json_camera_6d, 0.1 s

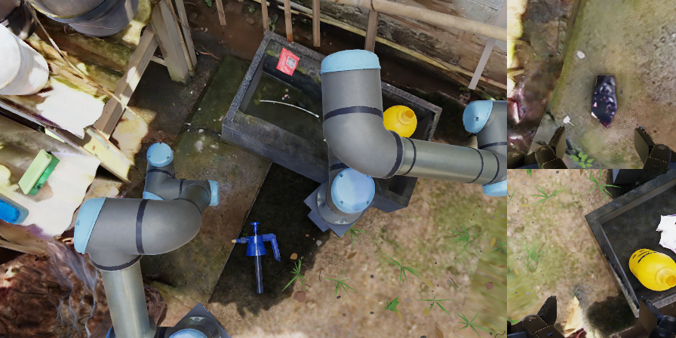R 657 -59 1307, 0 23 97, -62 -76 18, 88. L -311 74 1616, -10 37 92, 99 12 6, 75. Camera 1727, 0 -23 -97
{"right": {"position": [0.657, -0.059, 1.307], "rotation": [-0.786, 0.602, -0.140, -0.618, -0.765, 0.181], "gripper": 0.088}, "left": {"position": [-0.311, 0.074, 1.616], "rotation": [0.090, -0.920, 0.382, 0.991, 0.123, 0.062], "gripper": 0.075}}

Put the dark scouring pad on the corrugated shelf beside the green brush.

{"right": {"position": [0.657, -0.059, 1.308], "rotation": [-0.786, 0.602, -0.142, -0.618, -0.765, 0.181], "gripper": 0.088}, "left": {"position": [-0.302, 0.074, 1.649], "rotation": [0.057, -0.916, 0.398, 0.994, 0.090, 0.066], "gripper": 0.075}}
